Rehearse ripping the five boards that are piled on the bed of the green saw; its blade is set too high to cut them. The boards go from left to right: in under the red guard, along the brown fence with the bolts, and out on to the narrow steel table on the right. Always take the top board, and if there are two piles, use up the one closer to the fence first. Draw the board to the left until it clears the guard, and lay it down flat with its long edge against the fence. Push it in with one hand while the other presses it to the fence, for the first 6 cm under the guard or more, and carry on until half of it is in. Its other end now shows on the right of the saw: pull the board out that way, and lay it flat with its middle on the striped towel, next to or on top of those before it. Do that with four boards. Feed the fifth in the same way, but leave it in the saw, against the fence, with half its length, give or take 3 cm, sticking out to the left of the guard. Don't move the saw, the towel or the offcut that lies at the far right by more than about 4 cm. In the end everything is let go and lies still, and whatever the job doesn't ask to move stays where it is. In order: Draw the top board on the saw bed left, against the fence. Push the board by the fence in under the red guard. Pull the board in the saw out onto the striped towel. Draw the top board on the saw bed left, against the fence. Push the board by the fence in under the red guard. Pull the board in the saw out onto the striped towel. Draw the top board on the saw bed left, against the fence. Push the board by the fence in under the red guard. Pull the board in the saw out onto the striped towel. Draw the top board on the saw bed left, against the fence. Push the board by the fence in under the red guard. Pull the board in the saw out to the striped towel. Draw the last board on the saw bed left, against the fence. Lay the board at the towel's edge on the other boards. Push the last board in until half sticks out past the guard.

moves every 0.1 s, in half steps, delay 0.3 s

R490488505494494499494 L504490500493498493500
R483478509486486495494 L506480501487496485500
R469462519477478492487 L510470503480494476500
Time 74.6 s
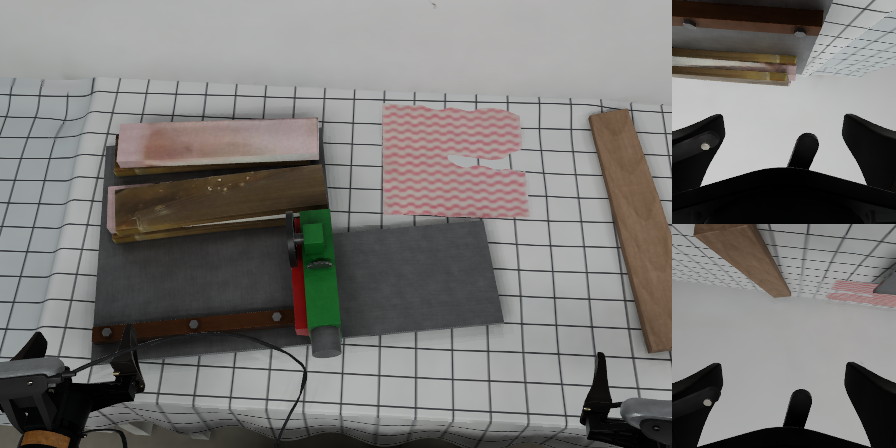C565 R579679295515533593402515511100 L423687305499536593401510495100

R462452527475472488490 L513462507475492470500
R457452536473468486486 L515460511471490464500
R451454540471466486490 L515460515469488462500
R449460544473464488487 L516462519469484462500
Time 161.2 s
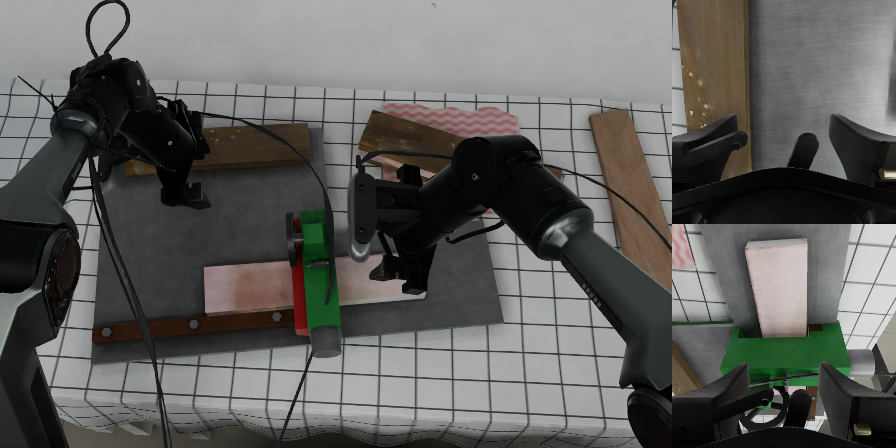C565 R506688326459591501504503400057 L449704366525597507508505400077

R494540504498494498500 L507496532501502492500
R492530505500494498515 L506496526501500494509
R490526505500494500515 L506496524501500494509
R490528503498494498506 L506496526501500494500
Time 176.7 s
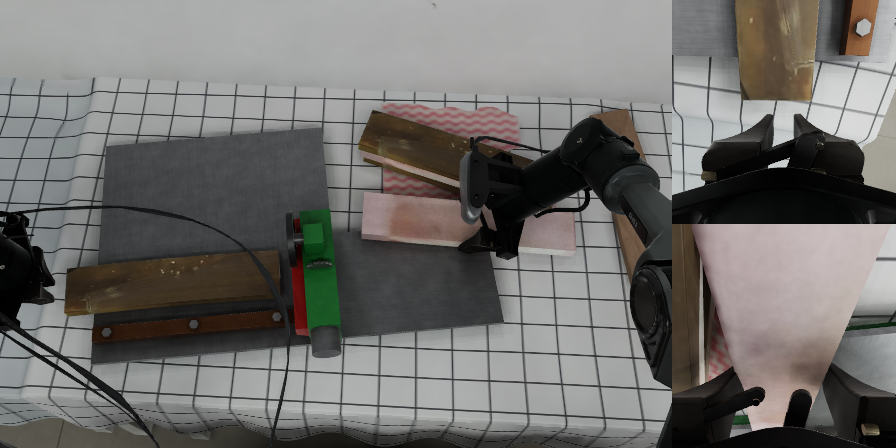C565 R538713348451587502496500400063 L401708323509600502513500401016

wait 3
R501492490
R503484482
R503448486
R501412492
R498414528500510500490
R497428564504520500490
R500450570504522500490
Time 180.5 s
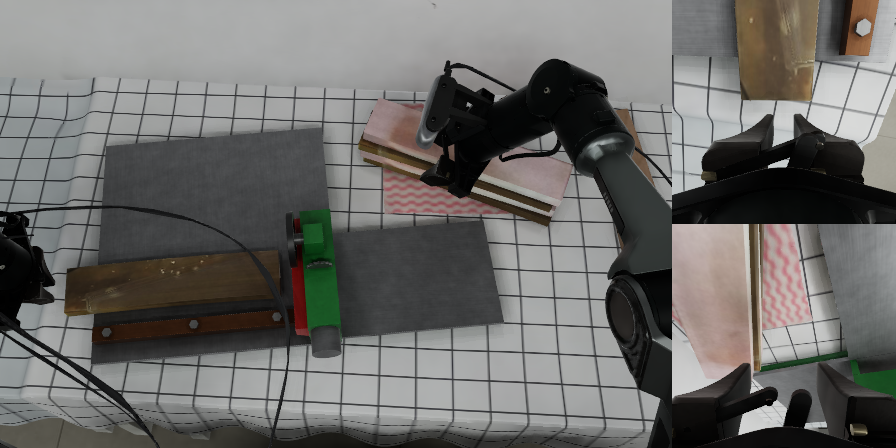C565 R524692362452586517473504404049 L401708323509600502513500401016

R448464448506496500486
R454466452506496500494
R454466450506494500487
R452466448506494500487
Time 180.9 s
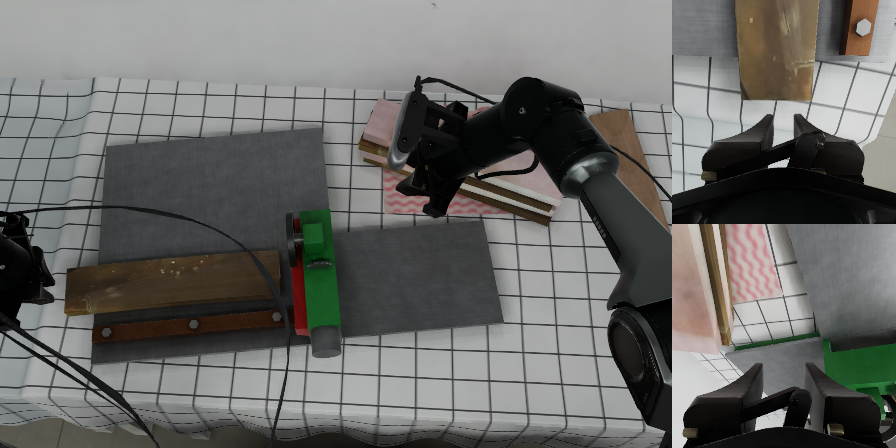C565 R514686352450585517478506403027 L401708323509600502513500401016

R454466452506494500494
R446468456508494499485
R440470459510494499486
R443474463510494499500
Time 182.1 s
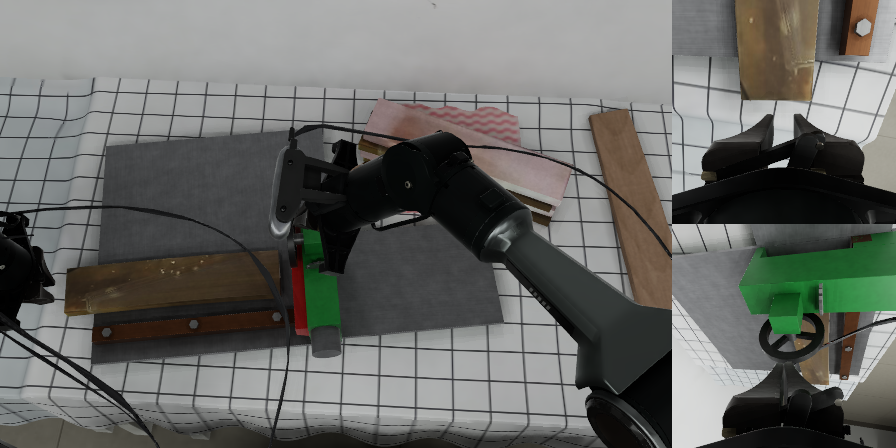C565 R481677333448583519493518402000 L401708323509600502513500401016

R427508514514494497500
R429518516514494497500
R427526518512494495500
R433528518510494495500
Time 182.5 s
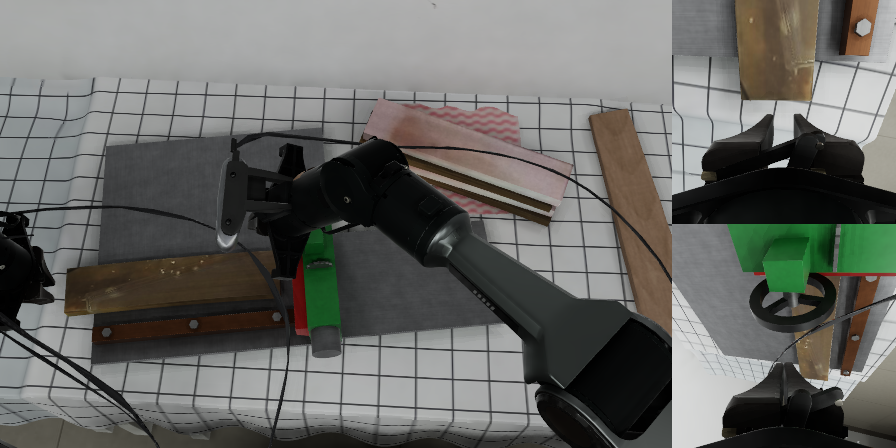C565 R467679333448583521499524403000 L401708323509600502513500401016

R437536519510492495500
R441544519507492493500
R445544519507492493500
R451550516507494493500
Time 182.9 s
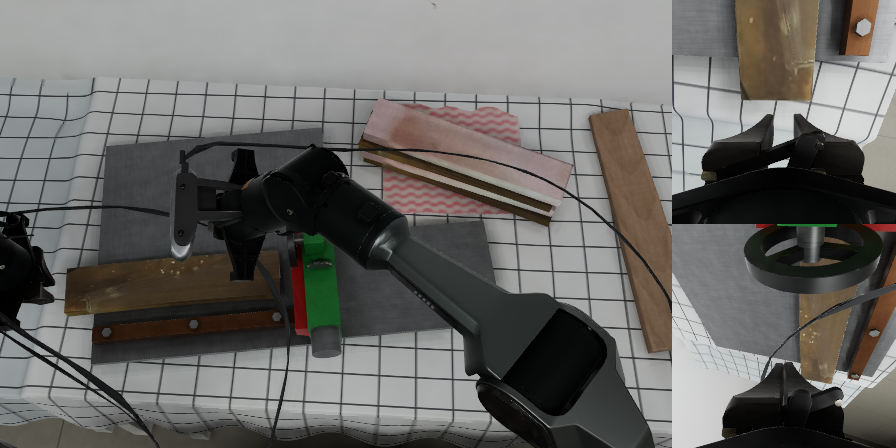C565 R455685335448583522504529404000 L401708323509600502513500401016

R455554516507496493500
R459550517508498495500
R475534514506500496500
R483528511
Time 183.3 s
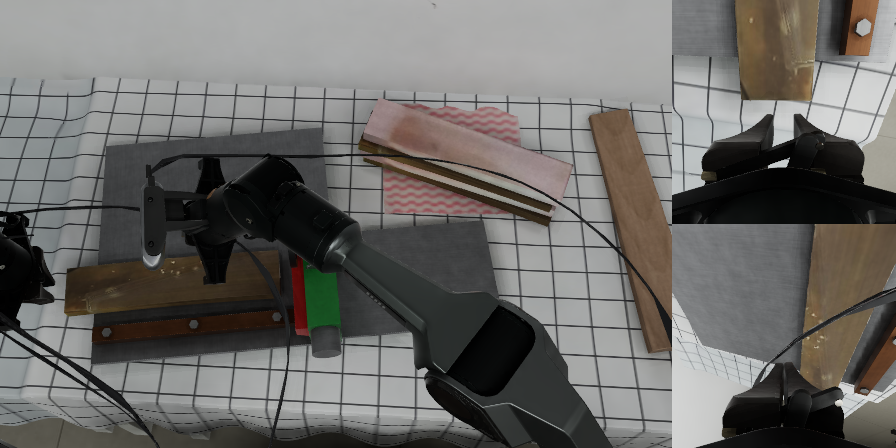C565 R446694337450583523510531405000 L401708323509600502513500401016

R487522511
R487522513504502500500
R489520511
R491516509
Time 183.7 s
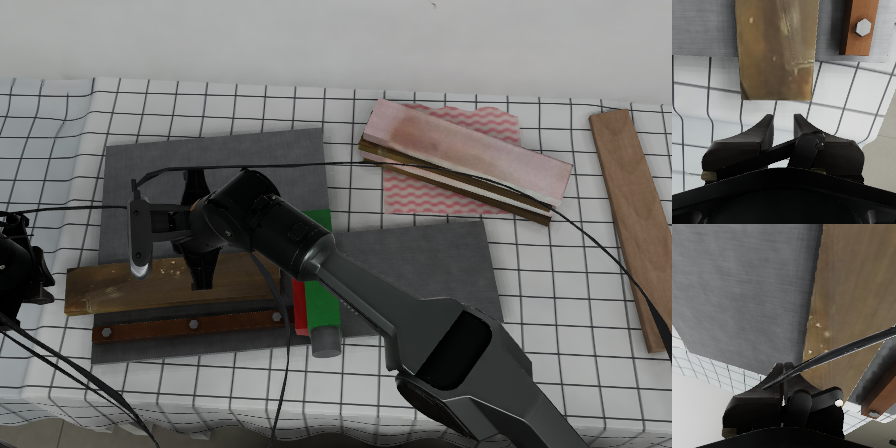C565 R442701338451584523511532406000 L401708323509600502513500401016

R493512509504500500500
R495508508
R495508508
R493508509
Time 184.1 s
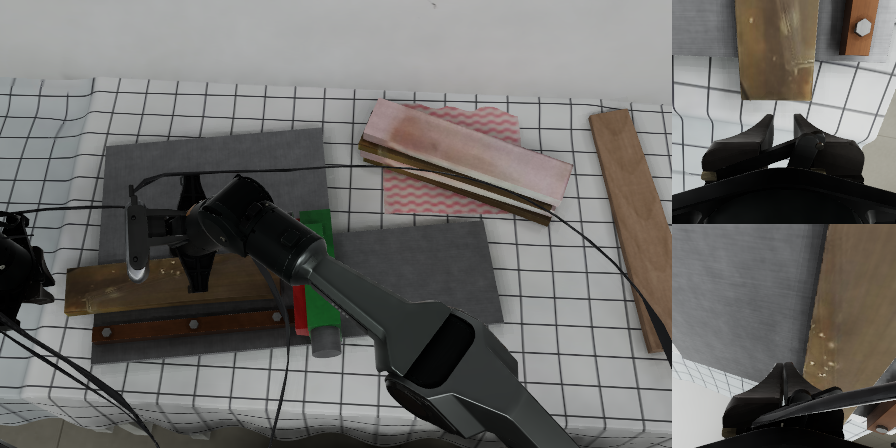C565 R440706339451584524511533406000 L401708323509600502513500401016

R495506506506502500500
R498500504
R500496506
R501490508
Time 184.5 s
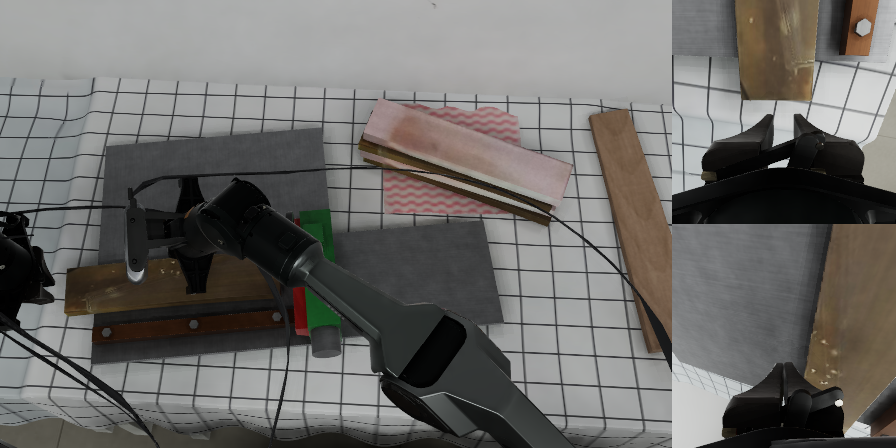C565 R439708340451584524511533406000 L401708323509600502513500401016

R501486508
R501488508
R500488506
R498490504
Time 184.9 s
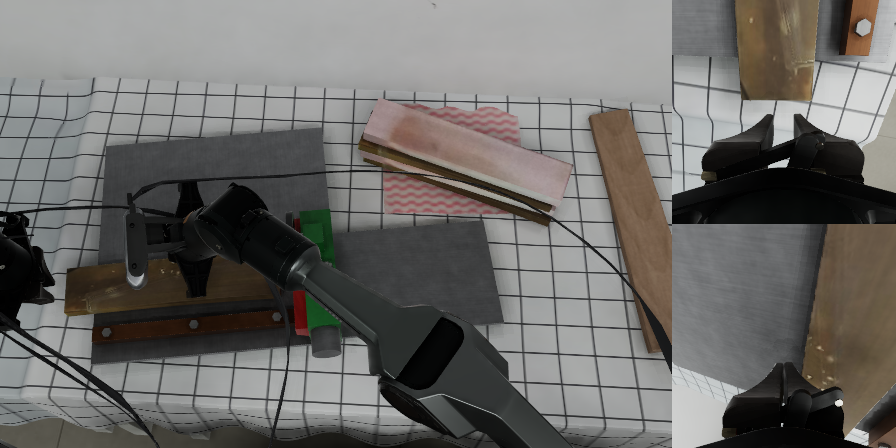C565 R439709339452584525511534407000 L401708323509600502513500401016

R500492502
R498494502
R498494500
R498496500
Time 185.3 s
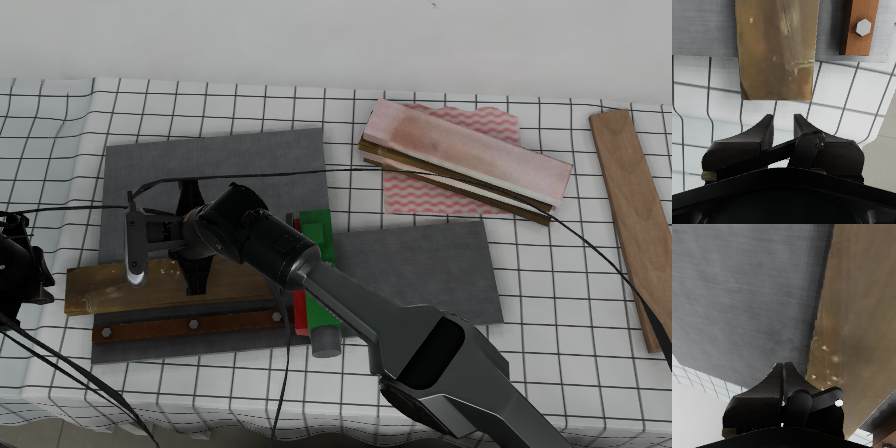C565 R439709340452584526511535407000 L401708323509600502513500401016

hold
hold
hold
hold
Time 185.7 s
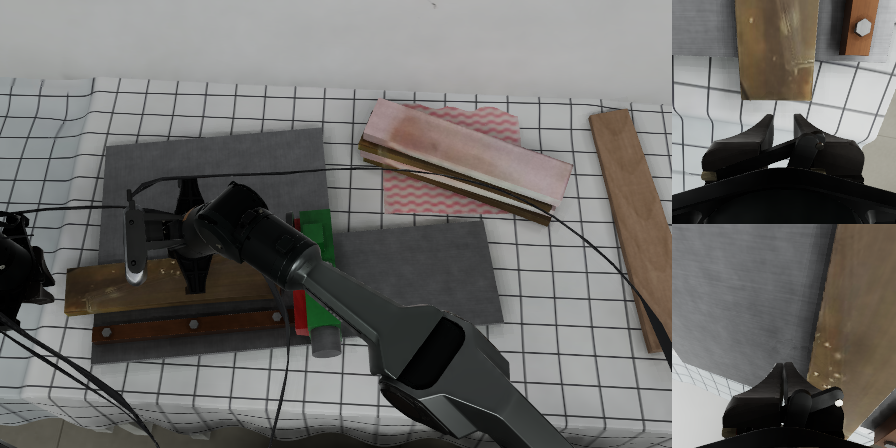C565 R439708341451583526510535407000 L401708323509600502513500401016

R502504498
R502504498
R502504498
R496522500502498500500 L500508500
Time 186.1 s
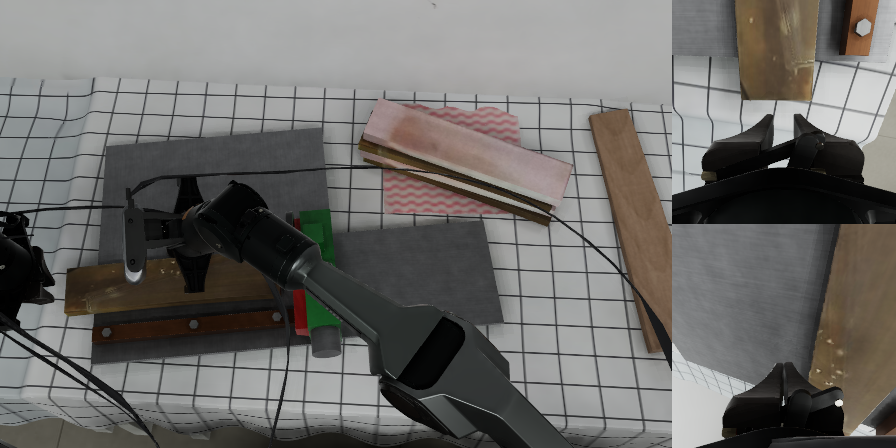C565 R438707341451583527510536407000 L401708323509600502513500401016

R488540499506498500500 L500518500498498502500
R488542501506498501500 L502526500
R492538501 L506530500
R498530498 L516524495
R500518496 L522516494
R500508474 L525510492
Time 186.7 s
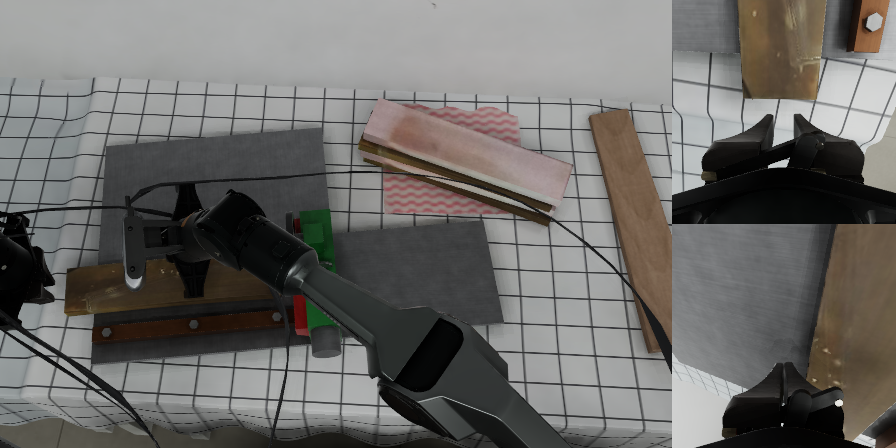C565 R437712340451582528510537408000 L400710324508600502514501401016

R504506450 L525506492
R501506444 L523504488
R500508446 L521500486
R503510464 L519498484
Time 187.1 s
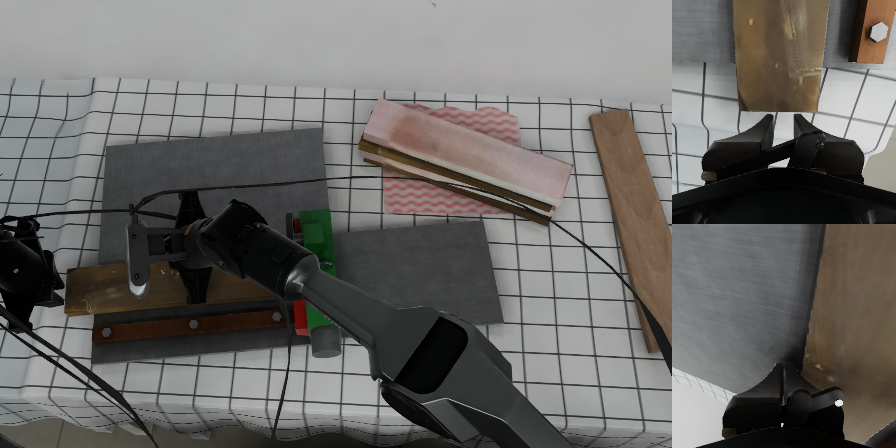C565 R438713339451582529510539408000 L402712324508600501514500401016

R506512475 L519498482
R527516484495502488500 L537498489
R545518488494506480500 L556500495
R561520491492508475500 L572500498
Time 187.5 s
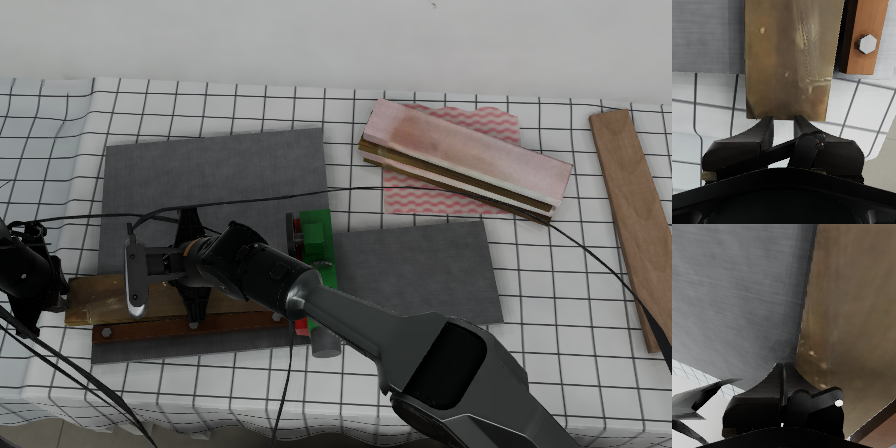C565 R438712333450581530510540409000 L404713322507600501514500401016

R570522494492510473500 L578500500
R574522496492510471500 L578500500
R576520498492510471500 L578500498
R578522500492510471500 L578500498
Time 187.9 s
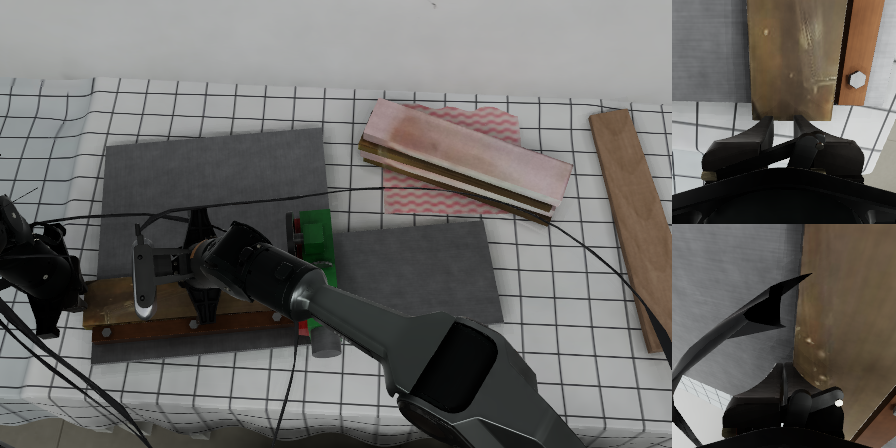C565 R445712333459586531510538408000 L413713322506600501513500401016

R580522499492512471500 L578502496
R559504515492508479500 L566500495
R539486533493504487500 L554500494
R522458520494502499500 L549500492
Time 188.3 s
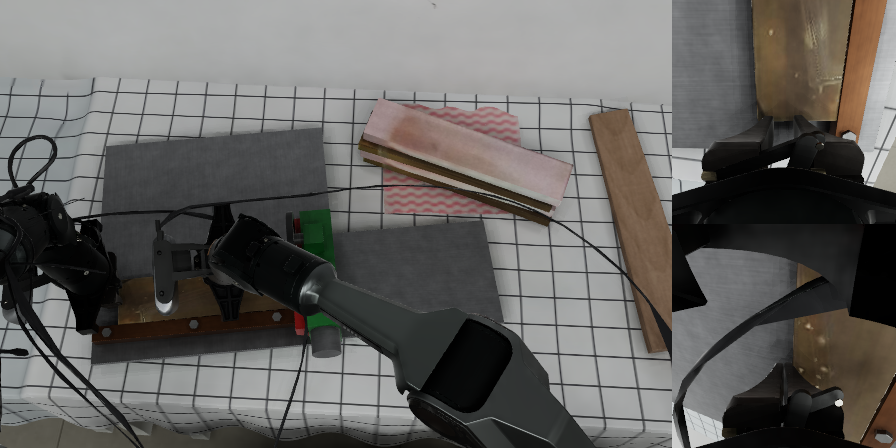C565 R456712334472591531510535407000 L424713323506600501512501401016

R512438501495500508500 L549500492
R511426485493500513500 L550500494
R506414477493500517500 L550498494
R508414475491500517500 L548498494
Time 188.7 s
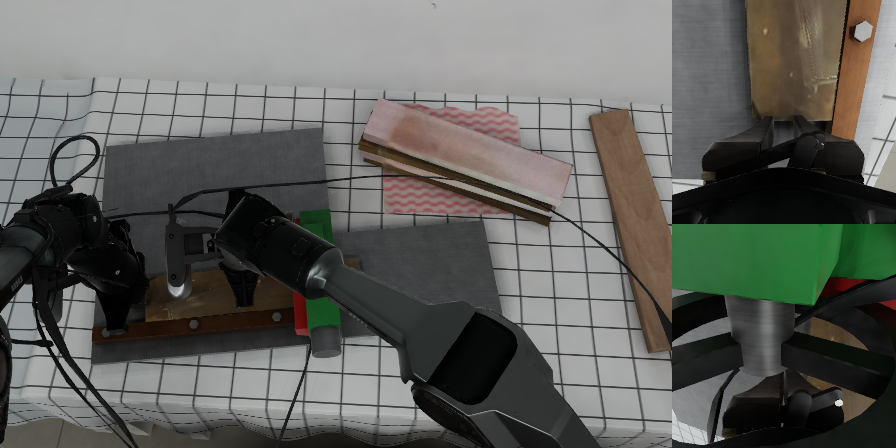C565 R461707337477593529509532406000 L432713323506600501513500401016

R510418475491500515500 L548498496
R508444481493500511500 L536498499
R517444483493502511500 L534498499
R523438482493502513500 L536500499
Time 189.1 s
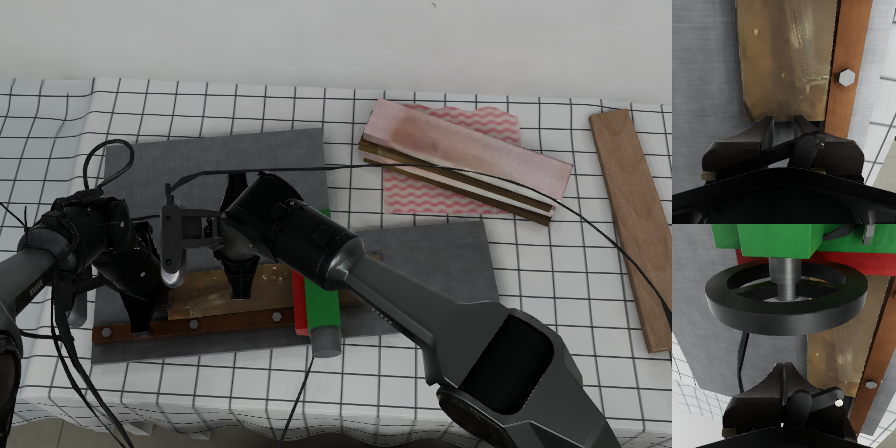C565 R460692333467591526506530405000 L439713322507600500513500401016

R528426480491502515500 L542500499
R523446486493502511500 L530500500
R537458487493504511515 L510478501500500500505
R555466487491504509515 L492454501500500500505
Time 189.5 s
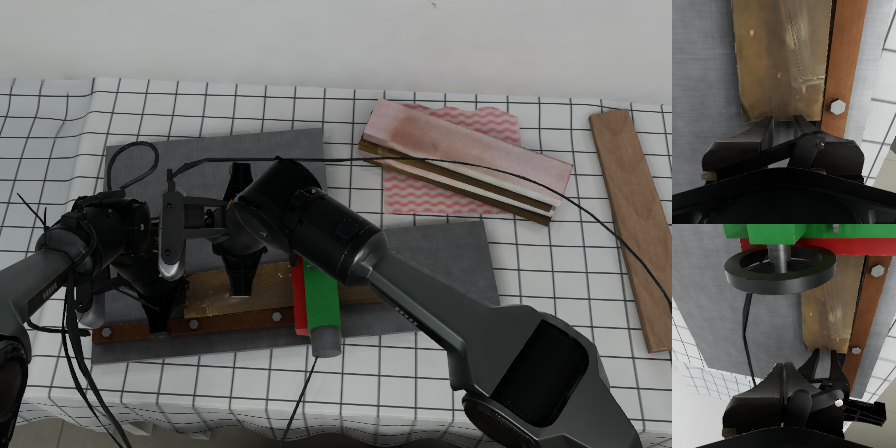C565 R462681330461589524503527404000 L445713322507600501514500401016

R569474490489506509526 L476434496500500496521
R574476498491508511517 L463422487499502492519
R554486502495506508507 L469440485499504492508
R548492502497506506515 L468440479499504490529
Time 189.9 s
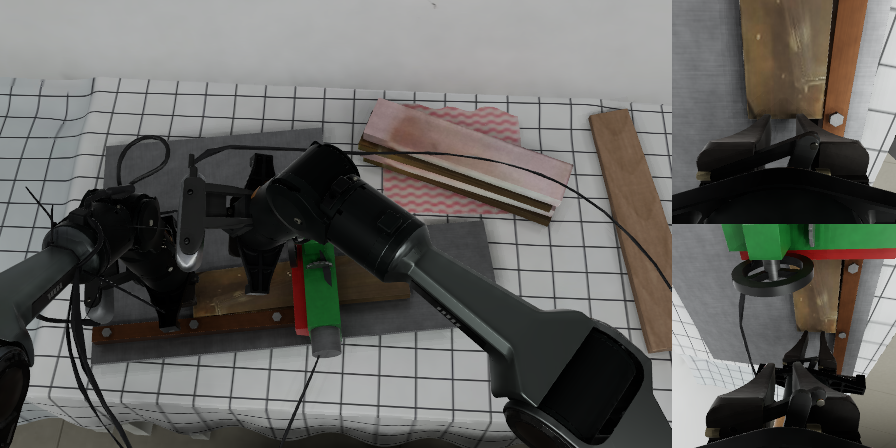C565 R469674327458588520500522402023 L445708324507600502514501401030

R550496504497506506515 L466436475499504486529
R552498502495506506507 L462432475501506484516
R562496503495508506516 L462430473501506482524
R570496502495510506515 L459428471500506480522
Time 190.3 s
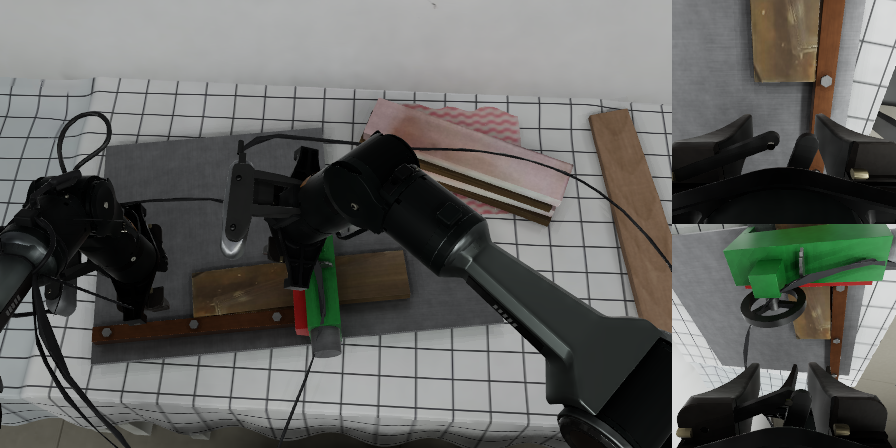C565 R479671326456588519495519402045 L438698322512599503513501401066

R554498504497506506507 L474446476501506484511
R552496504497506506516 L491468483499506490500
R550498504495506506515 L503486490500504494500
R550498502495506506507 L505490494
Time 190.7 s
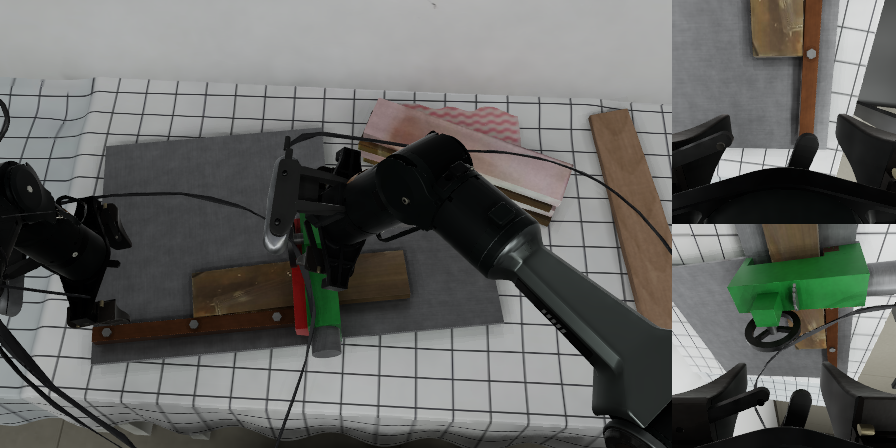C565 R488671326455587518491515402060 L431688319519598503512501401089

R536500501496504504500 L506492496
R530500498496504504515 L508492495
R530502496496502502515 L506494496
R530502496496502502507 L504496498
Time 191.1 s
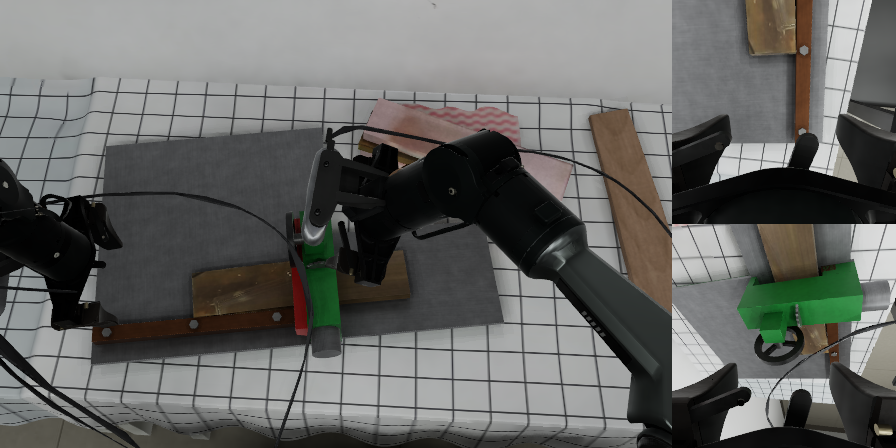C565 R497670327453586518487513402075 L430686318522598502510500400090

R526502498
R524502496496502502500
R522504496
R522504496496502502500
